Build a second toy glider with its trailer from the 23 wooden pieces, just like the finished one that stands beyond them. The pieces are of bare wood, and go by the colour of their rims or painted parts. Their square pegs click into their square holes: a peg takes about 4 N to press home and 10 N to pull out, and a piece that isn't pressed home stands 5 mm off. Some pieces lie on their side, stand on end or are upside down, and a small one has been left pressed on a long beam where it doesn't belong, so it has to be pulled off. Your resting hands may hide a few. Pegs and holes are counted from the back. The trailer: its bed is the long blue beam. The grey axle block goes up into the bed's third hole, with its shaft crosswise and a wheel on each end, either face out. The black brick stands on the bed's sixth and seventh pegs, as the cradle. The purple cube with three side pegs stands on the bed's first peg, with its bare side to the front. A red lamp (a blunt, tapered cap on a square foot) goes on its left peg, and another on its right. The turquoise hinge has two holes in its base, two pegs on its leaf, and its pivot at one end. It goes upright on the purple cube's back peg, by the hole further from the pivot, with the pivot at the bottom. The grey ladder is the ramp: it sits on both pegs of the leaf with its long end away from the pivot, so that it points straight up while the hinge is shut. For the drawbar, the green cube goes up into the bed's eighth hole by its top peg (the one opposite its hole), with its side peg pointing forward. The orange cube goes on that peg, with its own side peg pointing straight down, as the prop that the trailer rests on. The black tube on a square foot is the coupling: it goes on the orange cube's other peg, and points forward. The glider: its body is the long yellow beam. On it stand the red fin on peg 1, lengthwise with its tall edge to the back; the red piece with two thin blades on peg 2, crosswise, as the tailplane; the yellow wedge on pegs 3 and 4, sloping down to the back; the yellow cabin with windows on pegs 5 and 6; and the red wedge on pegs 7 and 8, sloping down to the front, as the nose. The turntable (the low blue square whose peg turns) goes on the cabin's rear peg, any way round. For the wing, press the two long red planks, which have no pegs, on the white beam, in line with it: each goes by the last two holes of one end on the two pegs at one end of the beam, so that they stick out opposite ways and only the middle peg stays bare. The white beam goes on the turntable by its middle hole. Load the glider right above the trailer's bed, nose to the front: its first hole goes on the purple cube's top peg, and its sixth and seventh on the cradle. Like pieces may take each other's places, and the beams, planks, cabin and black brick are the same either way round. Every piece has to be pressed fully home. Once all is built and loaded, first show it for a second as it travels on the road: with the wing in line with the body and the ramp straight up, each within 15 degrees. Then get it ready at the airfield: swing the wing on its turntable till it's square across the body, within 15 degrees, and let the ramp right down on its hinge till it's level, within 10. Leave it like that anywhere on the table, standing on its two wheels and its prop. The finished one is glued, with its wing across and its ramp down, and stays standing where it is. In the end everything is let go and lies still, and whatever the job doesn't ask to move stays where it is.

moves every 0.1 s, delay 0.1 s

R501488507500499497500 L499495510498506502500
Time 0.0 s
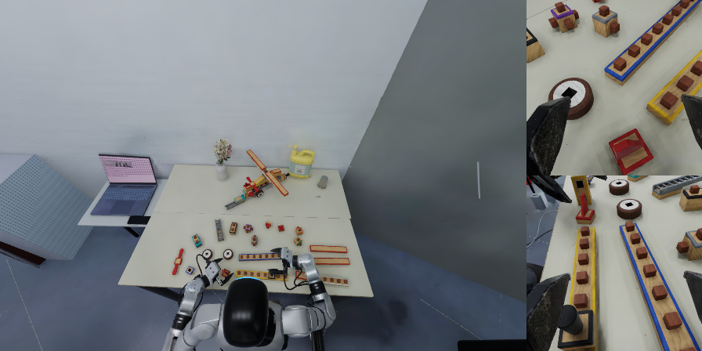C550 R506747325407535513517507598082e558729274 L457751320565544562567505426083e422727248

R502477513499498494500 L498490520496512504500
R502468518499497492500 L496488526493515505500
R503468518498498491500 L495490525491515504500
R505469518498500491500 L495491525491515505500
R506469517497501490500 L494491525491515505500
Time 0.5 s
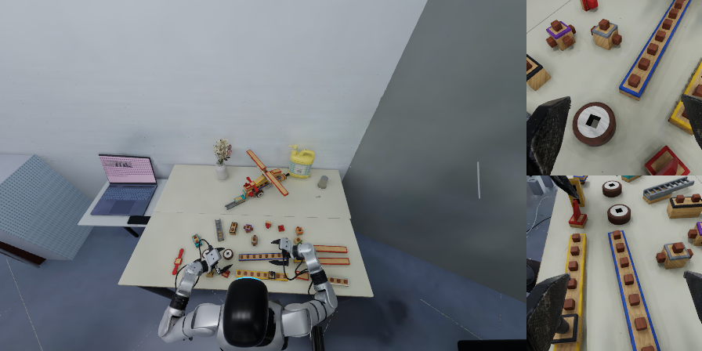C550 R508735333412546511515504599082e560721283 L457745332573552545548507413083e416724266

R508469517498503490500 L493491525491514505500
R510469517498504490500 L492491525491514505500
R511472515498505491500 L492492524493513506500
R510475513499506493500e503469511 L491494521494512506500
R510480511499506494500e504473507 L491496517494509505500
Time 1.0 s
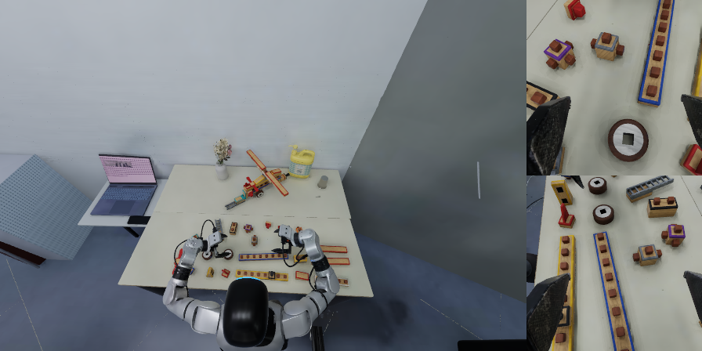C550 R512721340420558514519503598082e560710292 L457739343577560522526502403083e417717285

R506487506499504497500 L493498511496505503500
R504489505499504498500 L495499505498502502500
R506488505500504498500 L497497502e496490501
R506486506501505498500 L499494504e496489501
R506488505501504498500 L499493504
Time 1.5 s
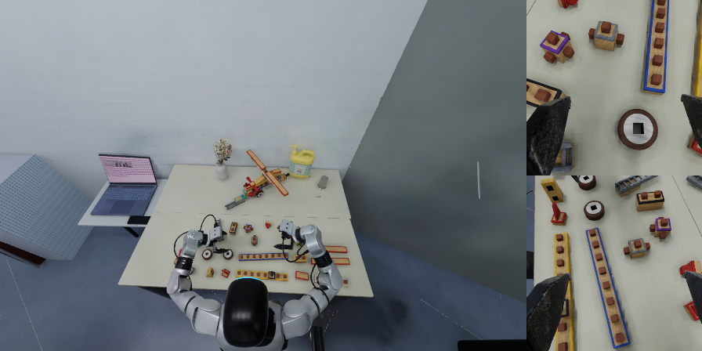C550 R514717342424563517525503597082e561703294 L456741345575565514520498402083e419714292

R505489504501504498500 L500493504
R505488505502504498500 L499493503
R505489505501504498500e503486499 L499494503
R505489505502503499500e503486499 L499496502
R503492503 L499498501
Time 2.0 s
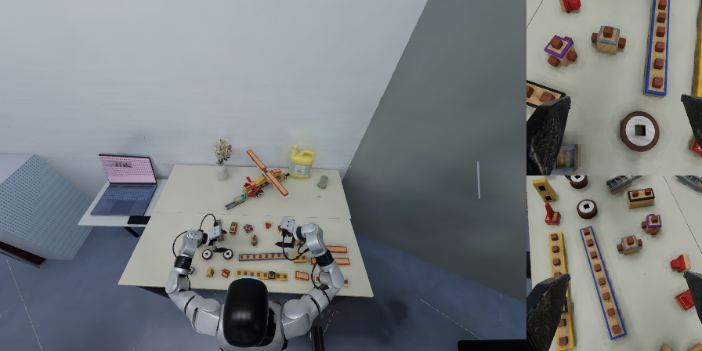C550 R516714343427565521529502596082e562700294 L456739346576563516521500402083e418712292

R501495502 Le497494499
R501494502 Le497494499
R501494503
R501495503 L501502499
R501495503
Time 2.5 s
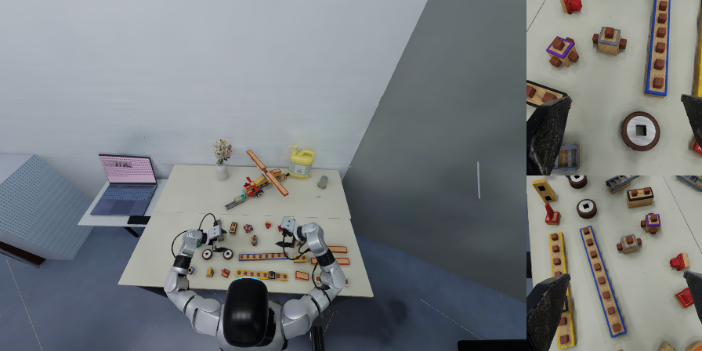C550 R516713343427565521529502596082e562698294 L456739346576564516521500402083e418711292

R501496502
R501496501
R500497501
R500498501
hold
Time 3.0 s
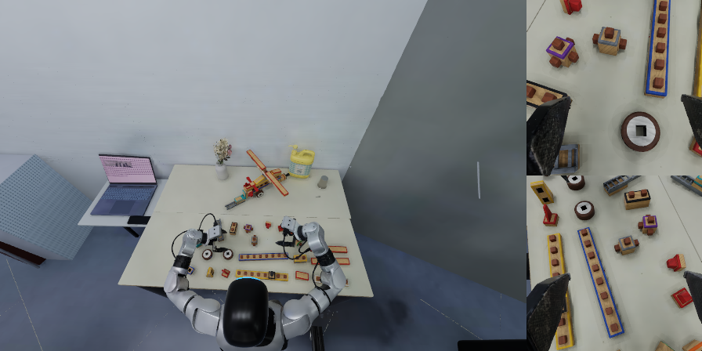C550 R516712343427565522530501595082e563698293 L456739346576563516521500402083e417711292

hold
hold
R500509489499498499500 L511505493500502501500
R500518479499496498500 L523511485500504501500
R499526472499494498500 L532514479500506502500
R498526472501493498500 L534513478500506502500
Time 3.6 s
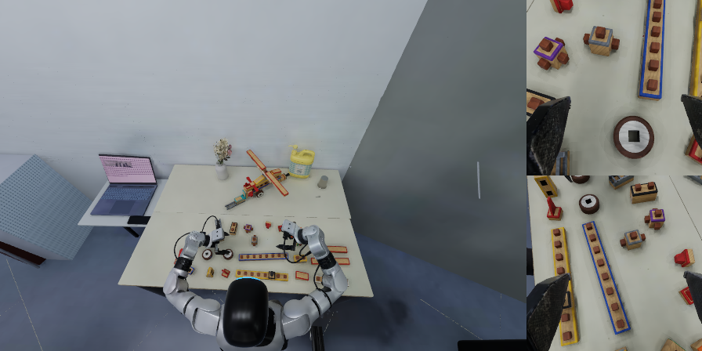C550 R517718338427566518527503596082e564701290 L461742341575565513518500402083e417713290

R497527474501493499500 L535512478500507502500
R498527475501494499500 L535513478500507501500
R498528476501494499500 L535514477500507501500
R498528477501494498500 L534515477500506502500
R498529478501494498469 L534516477500506502469
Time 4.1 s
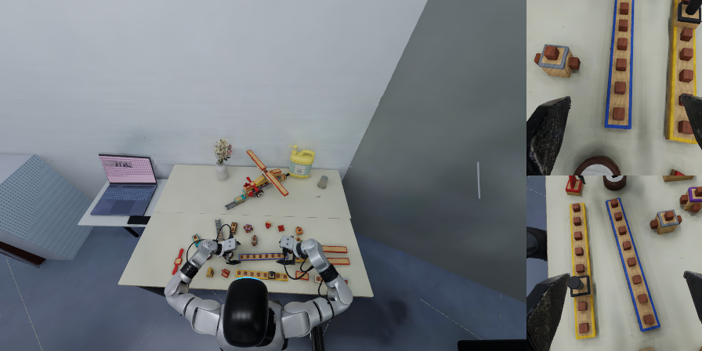C550 R515732325427567510517504598076e568707280 L476748330575566506508500400077e418717289

R499531479501495498469 L533516477500506502469
R501533480502496497481 L533517478500506503481
R500533480502495498500 L533517478500506503500
R499532481501495498500 L531516479500506503500
R499529483500496498500 L526513482501505502500
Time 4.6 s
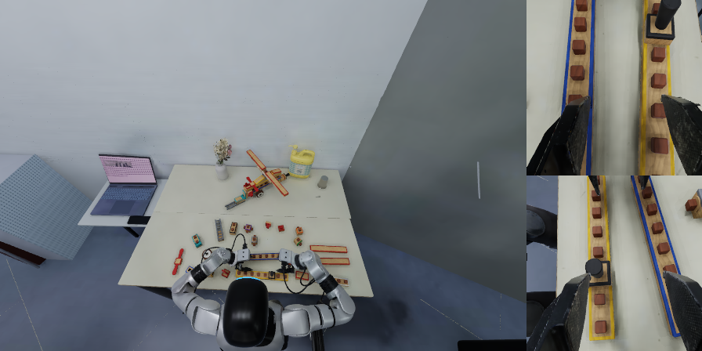C550 R515746317428569507512502599051e569711273 L490755320573568499500499400053e422722290

R499525486500496498500 L521510485501505502500
R499517489499497499500 L513506491501503502500
R499515491 L511505492501503502500
R500515491 L511505493
R500515490498499499500 L513505492501503500500
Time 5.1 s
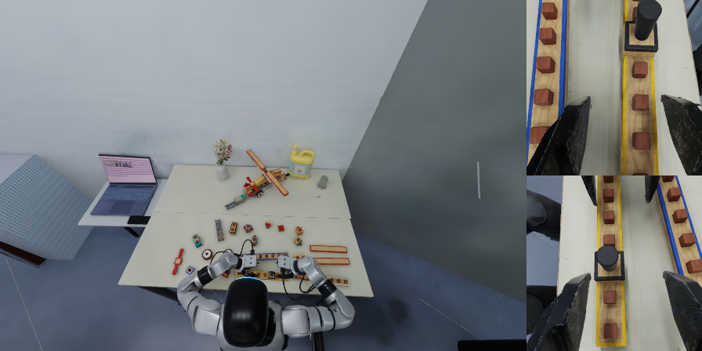C550 R514751315428569506510501600051e569713271 L494757316572570496496498400053e425724291

R500513491 L511504494
R500512491499498499500 L510503494
R500512491 L509503495501502501500
R500512491 L510503494501503501500
R500512491 L509503494501503501500
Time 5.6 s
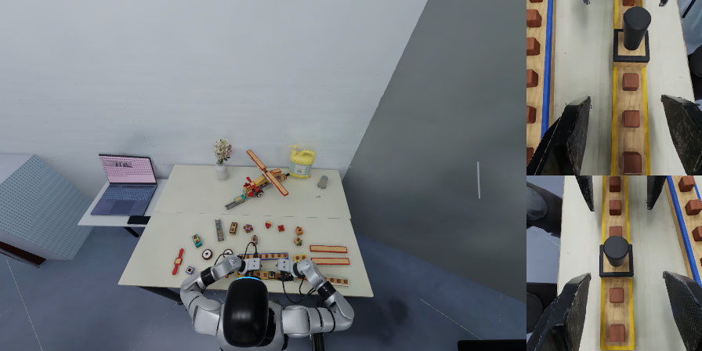C550 R514755313429570506508500600051e568715270 L498759314571570495494498400053e428726292

R500509492 L507502496
R500506494 L505500498
R499504494 L504499499
R499504494 L503499499
R499504494 L503499499
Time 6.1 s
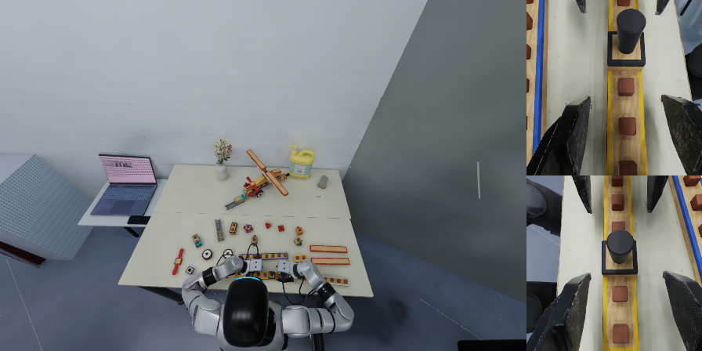C550 R515756313429570506508500600051e568715269 L499760313570571494494498400053e429726293

R499504494 L503499499
R499503495 L503499499
R500502497 L502499499
R500501498
hold
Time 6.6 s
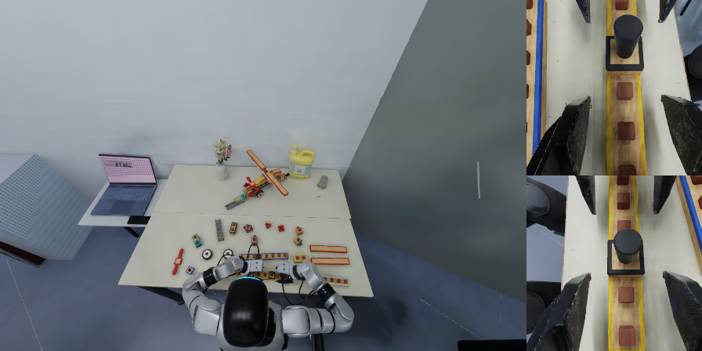C550 R514757311429570504508502600051e568716269 L499759313571570494493499400053e429727293

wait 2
R496506501500499499500 L503507500
R492509501 L505512500
R492511502 L505515501501499500500
R496508501 L503511501
R496507502 L503509500
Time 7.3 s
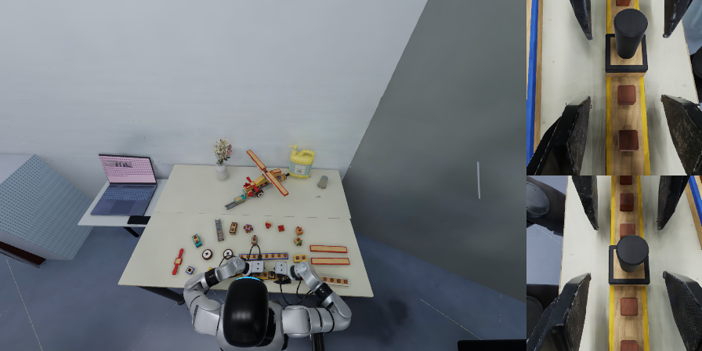C550 R512760311429570503507502600051e567718270 L501763313571571495493500400053e430728292

R495506502 L503508500
R494506502 L503509500
R495506502 L503509500
R496504502 L502507499
R497503502 L502506499
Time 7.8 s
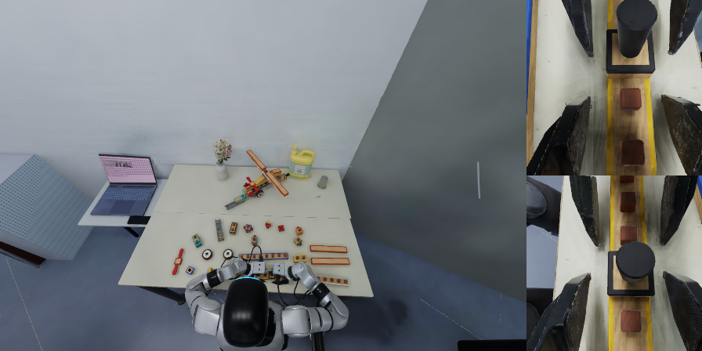C550 R509763311429570503507502600051e566720271 L502766313571571495493500400053e432729292

R497503502 L502506499
R498502502 L501505499
R499501502 L500503499
R500500502501500499460 L500502500499500500460
R499499502501500499460 L500501500499500500460
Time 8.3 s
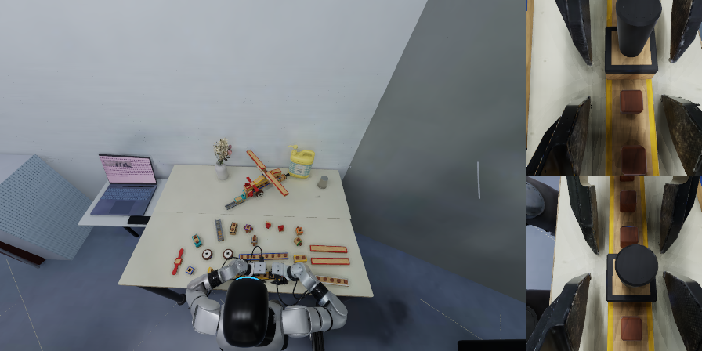C550 R509764312429571503507502600037e565721271 L503767313571570495493501400039e432730292

R499499501501500500462 L499501499499500500462
R499499500500500500469 L499501500500499500470
R499499500500500500470 L499501500500499500470
R499499500500500500470 L499501500500499500470
hold
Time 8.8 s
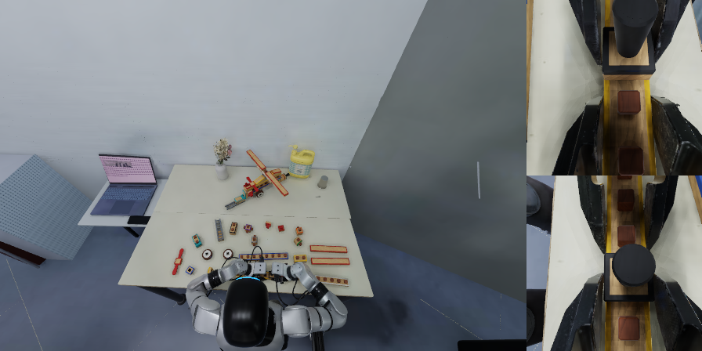C550 R509764312430571505508501600031e565721271 L503767313571570495493500400031e432730292

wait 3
R499498501501498501490 L496506499498499502490
R499497501501496502490 L493510498497498504490
R499497501501496502490 L491512498497498505490
R498496501502496502490 L490514497496498505490
R497495501502497502490 L488516496496498506490
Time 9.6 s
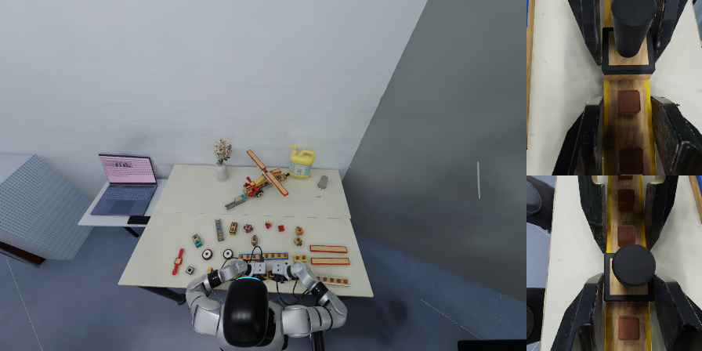C550 R509764312430571503506501600031e565721272 L503767313572570496493501400031e432730291

R496494502503497502490 L487517496495497507490
R494492502503497503490 L486518496495497508490
R493490503504497504490 L486519496495497508490
R493490503504497504490 L486518496495497508490
R492489504504497504490 L486518496495497508490
R492489504504497504490 L486518496495497508490
R492489503504497504490 L486518496495497508490
R492489503504497504490 L486518496495497508490
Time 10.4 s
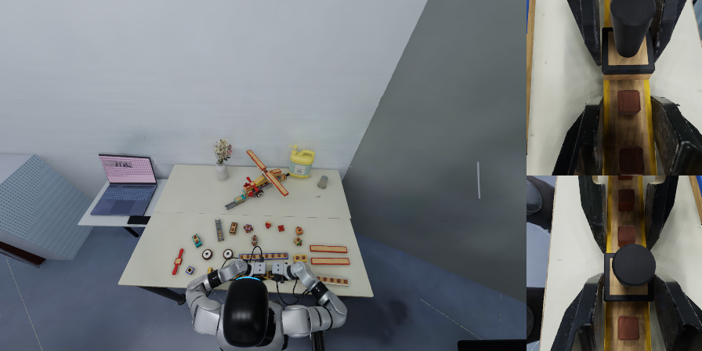C550 R509764312430571503506501600031e565721272 L503767313572569496493501400031e432730291

R492489503504497504490 L486518496495497508490
R492489503504497504490 L486518496495497508490
R492489503504497504490 L486518496495497508490
R493490503504497504490 L486518496495497508490
R493490503504497504490 L486518496495497508490
R493491503503497504490 L486518495495497508490
R493491502503497504490 L486519495495497508490
R494493501503498503490 L486519494494497508490
R495495500502498503490 L486520493494497508490
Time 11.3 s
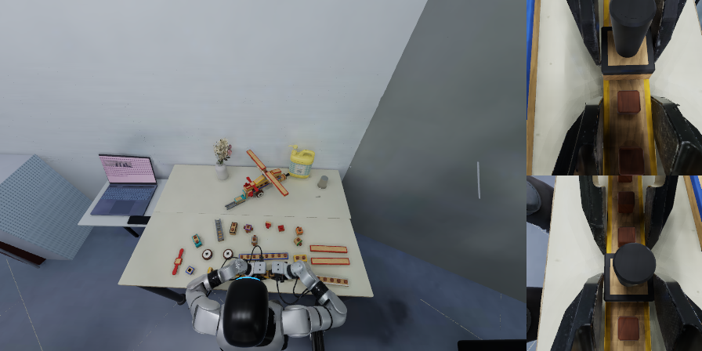C550 R509762313429571503504499600031e565721272 L503766314572569497494502400031e432730291

R496496500 L486520493494497508490
R500504499 L488518492494498507490
R518523499491508491490 L488518492494498507490
R514519497493506492490 L488518492494498507490
R510514498495504494490 L488518492494498507490
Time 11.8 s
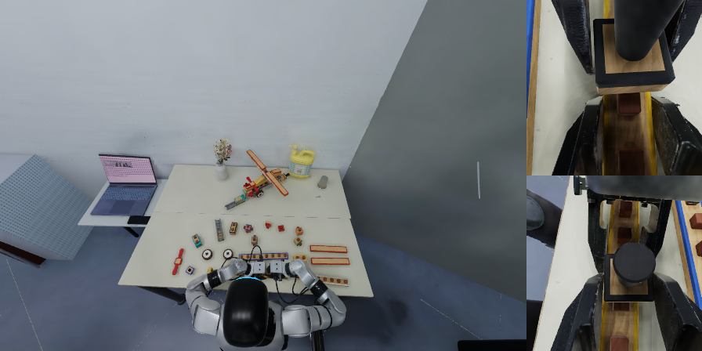C550 R505759314425566503500496600031e564721273 L503767314571570497494502400031e432730291

R506508499497502497490 L488518492494498507490
R503504499 L488518492494498507490
L488518492494498507490
L488518492494498507490
L488518492494498507490
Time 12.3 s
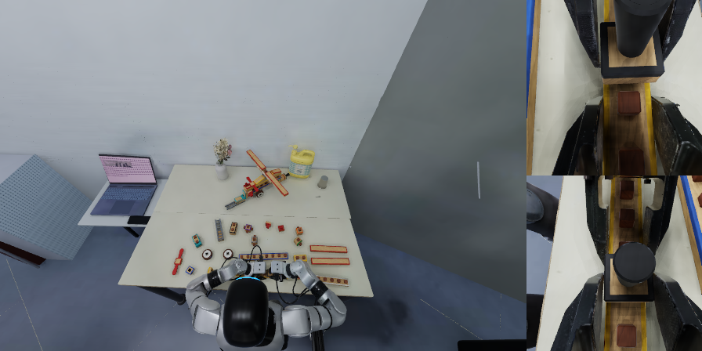C550 R507760313426568503502498600031e565720273 L503767314571570497495502400031e432730291

R504494497498503497490 L492513493495499505490
R508489494495506494490 L496507495497500503490
R507485496496506495490 L500502496498501501490
R501484498498503499490 L503497497499502499490
R499489501 L502499496
R498493502 L502500496
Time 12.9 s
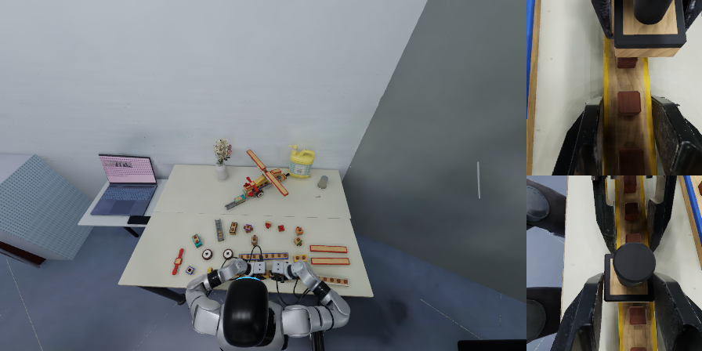C550 R509757311431572503507502600031e567717272 L503767314571570497495502400031e432730291

R498496502 L502500496
R498496502 L501500496
R498496502 L501500496
R499496502 L501500496
R499497502 L501500497
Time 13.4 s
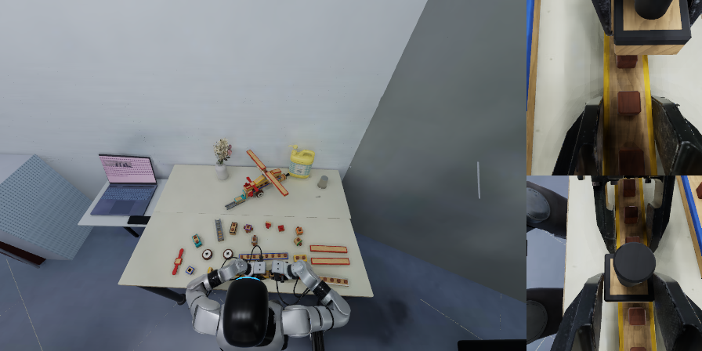C550 R509756312431572503507502600031e567717272 L503767314571570497494501400031e432730292

R499498502 L501500498
R499499501
hold
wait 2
L500500500501500500521
L500500500501500500521
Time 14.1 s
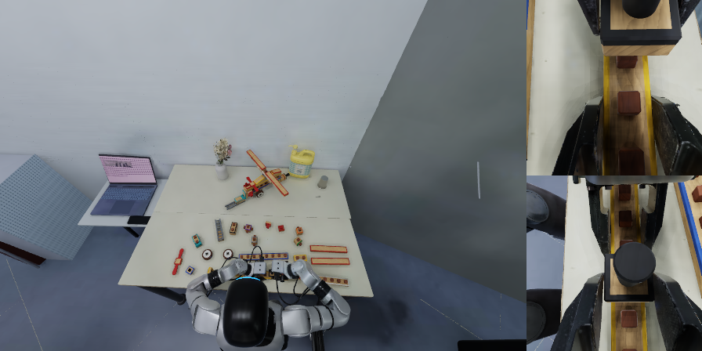C550 R509756312431572504507502600031e567717273 L503767313571570495493500400033e432730292

L500500500501500500518
L499500502
L499500502
L499500502
L499500502
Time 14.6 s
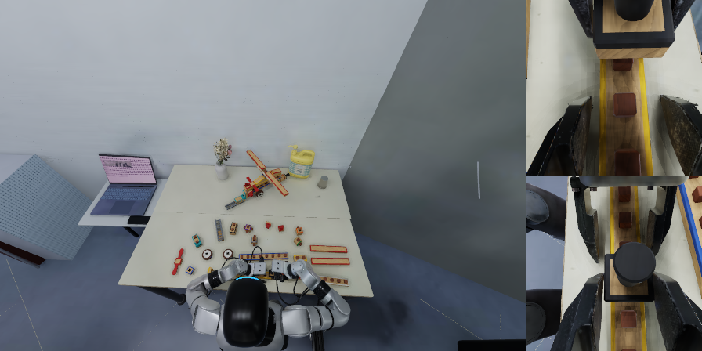C550 R509756312431572504507502600031e567717273 L503767313571570495492500400050e432730291

L496493502
L492487501500499500500
L490478501
L493472499
R508499512500508500490 L497479499
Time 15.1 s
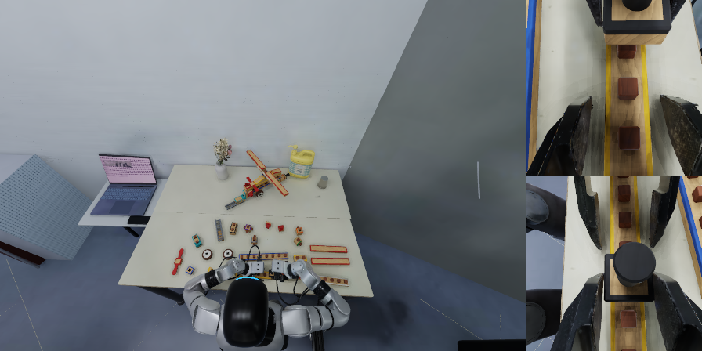C550 R509756312431572504508502600031e567717272 L499762313570572497495501400050e430728291

R515498524501515500490 L500487500
R521497533501521501490 L503493500
R523497535501522501490 L502494500
R523497535500522501490 L502495500
R523497536500522500490 L503495500
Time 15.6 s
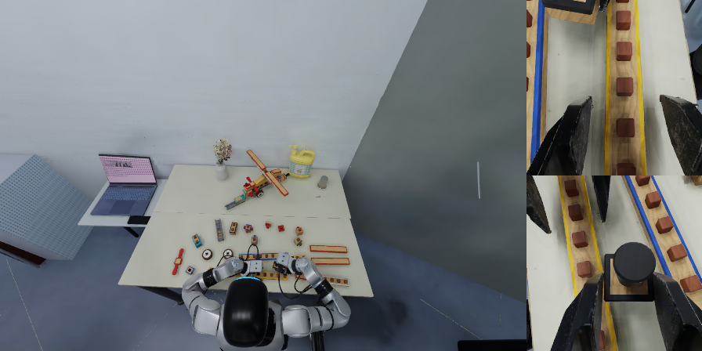C550 R517755324433571522533501594031e566718273 L499761313570571496494500400050e429727292

R523496536500523500490 L502496501
R523496536501523500490 L502497501
R524496536501523500490 L501499500
R524496536501522500490
R525496536501522500490
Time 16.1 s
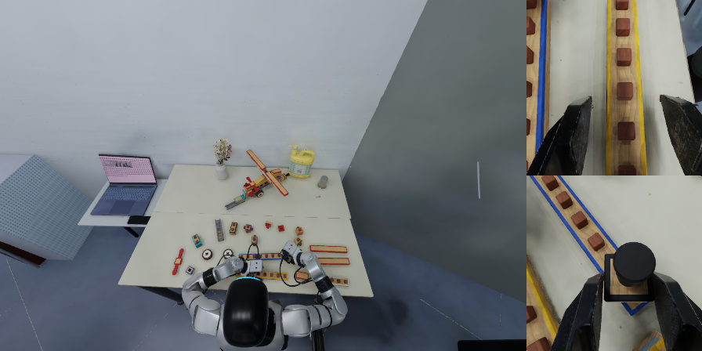C550 R526754338444570543562501579031e564720276 L499759313571570496494501400050e429727292

R525496535501522500490
R526496535501523500490
R526496535501523500490
R526496535500523500490
R526495535500522500490
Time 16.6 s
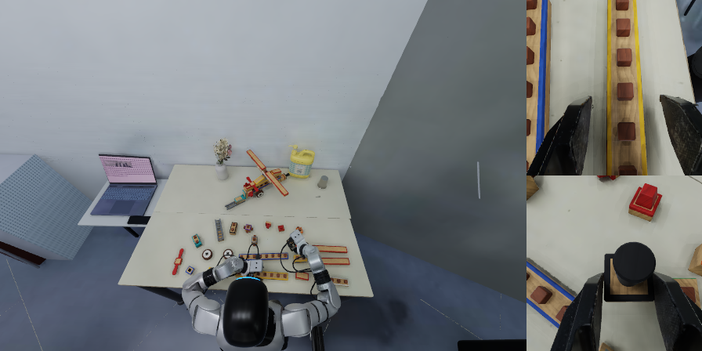C550 R536753353460569560584501555031e560721282 L499760313571570496494501400050e429727292

R526496534500522500490
R526497531501521499490
R520498522501516498490
R518497519501513498490
R515495518501511499490
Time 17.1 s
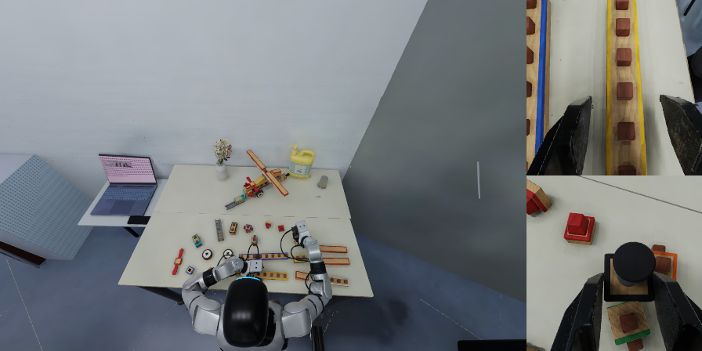C550 R544753365477569568596502529031e555721290 L499760313571570496494501400050e429727292

R514495518501511499490
R512495515501509499490
R510495512501507498490
R507498508502504498490
R504500505502502498490
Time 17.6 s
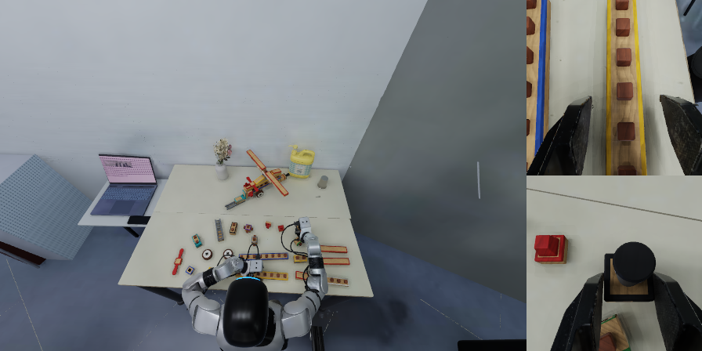C550 R548753369485570570598502519031e553721294 L499760313571570496494501400050e429727292

R502501504
R502504503
R501504503
R501501502
R501499502
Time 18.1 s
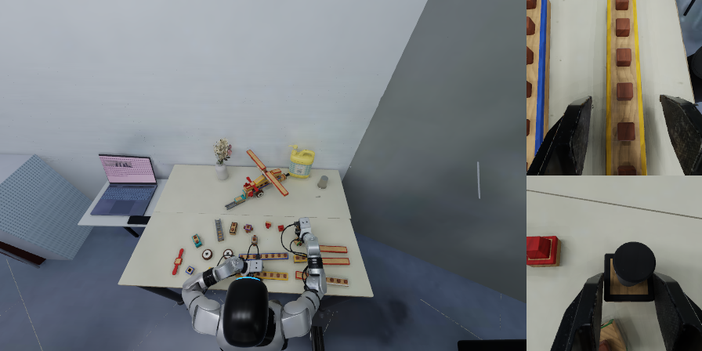C550 R548755369486569571598502518031e552721294 L499760313571570496494501400050e429727292

R501498502
R501497502
R500496502
R500496502
R500497502
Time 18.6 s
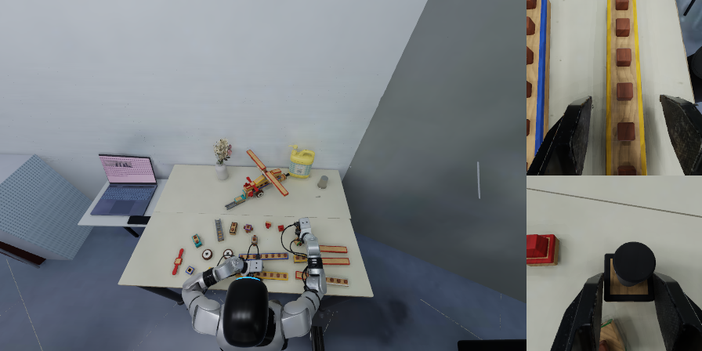C550 R549755369486569571598502518031e552722294 L499760313571570496494501400050e429727292

R500498501
R500497502
R500497502
hold
hold
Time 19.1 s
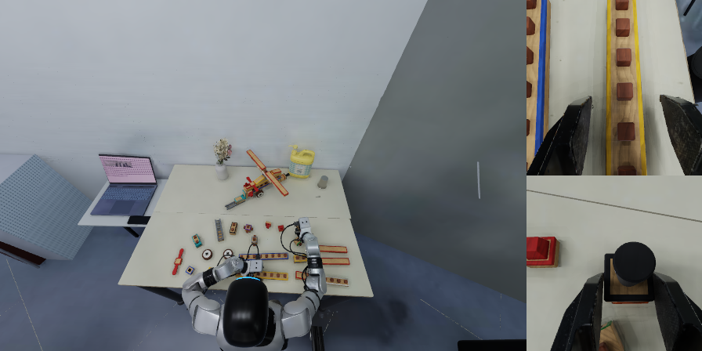C550 R549755370487569571598500518031e552721294 L499760313571570496494501400050e429727292

hold
R502502500
R503504500
R503505500
R502505499
R501504498
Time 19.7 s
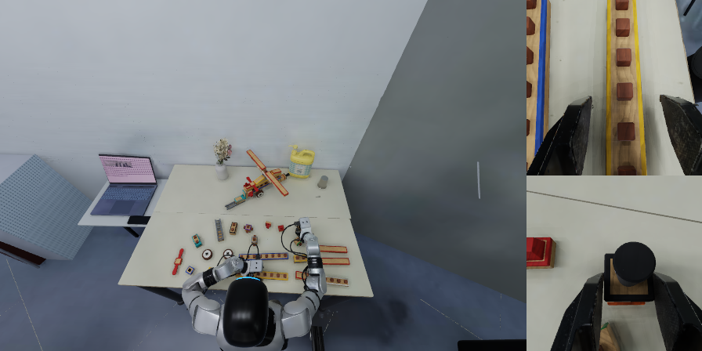C550 R549756370487568572598500518031e552721294 L499760313571570496494501400050e429727292

R500504498
R500504498
R500503498
R500503498
R499503498
R499502499
hold
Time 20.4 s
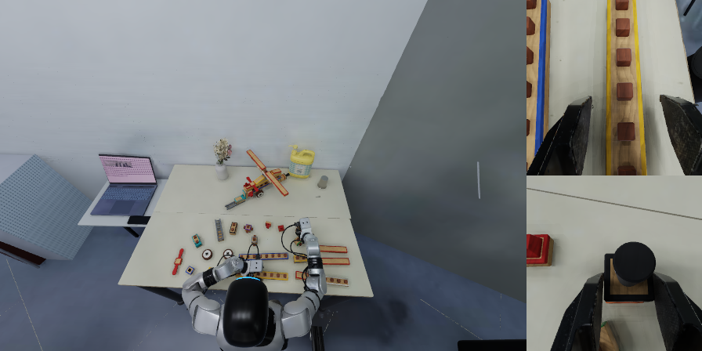C550 R550757370487569571598500518031e552722293 L499760313571570496494501400050e429727292

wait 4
R500501500
hold
R500502500
R500503500
R500504500
R501504499
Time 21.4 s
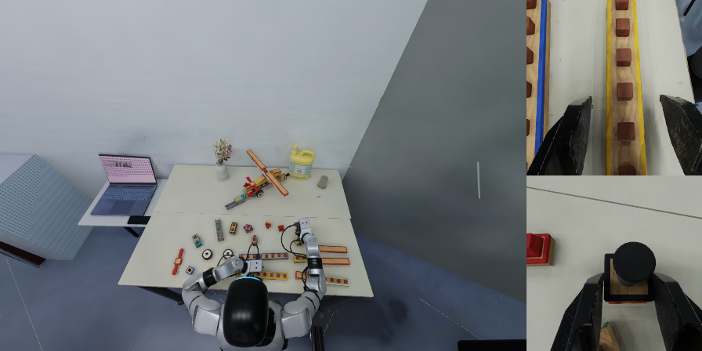C550 R549757370487568572598500518031e552722293 L499760313571570496494501400050e429727292

R501505499
R501506498
R501509496
R501512494497500500490
R501514493496500500490
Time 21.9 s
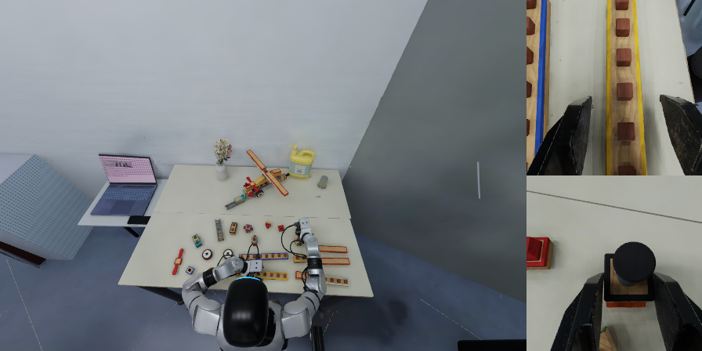C550 R549757371487567573598500518031e552722293 L499760313571570496494501400050e429727292

R501514492495501500490
R501517491494501500490
R501520490493501500490
R501520490493501500490
R502522488492501500490
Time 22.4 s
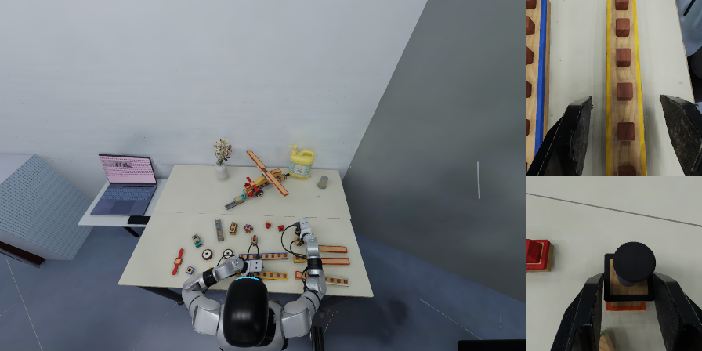C550 R549757371486566574598500519031e552722293 L499760313571570496494501400050e429727292

R500500500500500500490
hold
R500503498
R500503498
R500501498
